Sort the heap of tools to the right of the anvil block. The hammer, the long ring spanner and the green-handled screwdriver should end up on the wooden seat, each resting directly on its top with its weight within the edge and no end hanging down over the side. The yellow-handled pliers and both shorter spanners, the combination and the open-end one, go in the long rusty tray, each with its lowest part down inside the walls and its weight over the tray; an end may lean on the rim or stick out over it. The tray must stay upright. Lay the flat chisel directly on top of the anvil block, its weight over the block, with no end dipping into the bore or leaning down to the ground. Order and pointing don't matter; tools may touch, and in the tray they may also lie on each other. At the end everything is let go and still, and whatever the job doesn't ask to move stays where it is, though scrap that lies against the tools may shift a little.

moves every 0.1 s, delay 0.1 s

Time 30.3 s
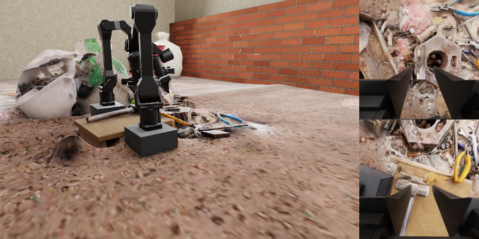C516 R459553524511598516585499447044 L480553584533594510533498406046

R547512511493492497500
R549512509494492498500
R551514504494492500500
R552515500494492501500
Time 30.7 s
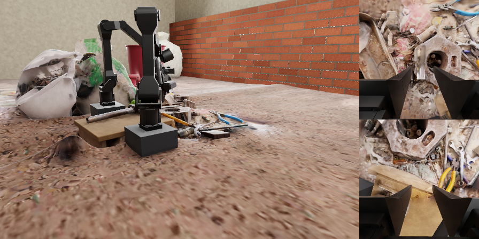C516 R479558528511599507590493456044 L480553584533594510533498406046

R552514497494491501500
R551514494494491502500
R549514491495492502500
R546513489496493503500
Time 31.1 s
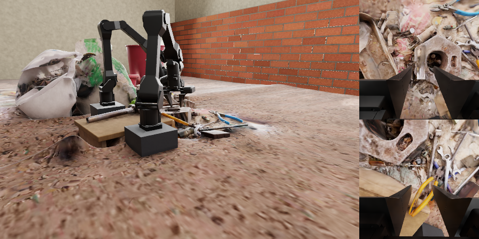C516 R497563526508600501594493466044 L480553584533594510533498406046

R542513486497493503500
R538511486498494503500
R533510485498494503500
R528509487499495503500
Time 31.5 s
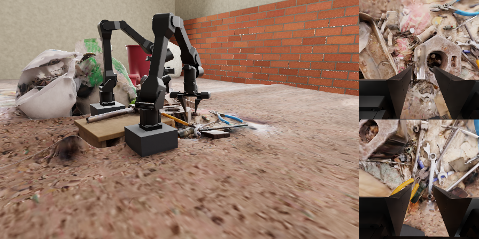C516 R515568520503600497597497476044 L480553584533594510533498406046

R522508488500496502500
R515506491500497501500
R508503495
R503501498
